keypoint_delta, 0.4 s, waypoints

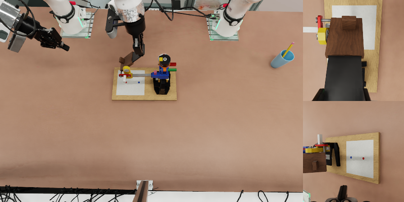R -370 599 447, 67 73 -10, -74 68 2, 0. L -44 599 440, 11 99 -7, 1 7 100, 55. Camera 936, 0 95 32, 100 0 0

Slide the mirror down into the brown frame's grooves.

R500500500500500500500500500 L513491505496497460498503539
